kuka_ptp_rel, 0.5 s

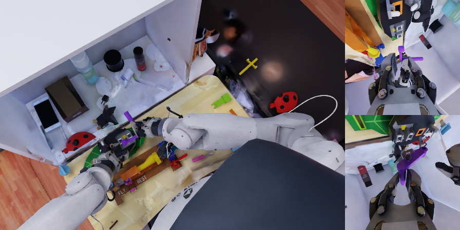R joints -72 -56 33 -106 152 -36 -24, 429 -4 161, 62 47 -63, -26 88 40, 16. L joints 18 -44 30 -107 -120 -7 17, 390 88 165, 43 -52 -74, 88 5 48, 28. Camera 131 39 1150, 25 -17 -95, -57 -82 0

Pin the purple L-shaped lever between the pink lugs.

R: PTP_REL {A1 -0.01, A2 -0.07, A3 -0.03, A4 0.04, A5 -0.02, A6 0.05, A7 0.01}
R: GRIP(0.0)
L: PTP_REL {A1 0.03, A2 -0.10, A3 0.07, A4 0.14, A5 -0.01, A6 -0.02, A7 -0.09}
L: GRIP(28.5)
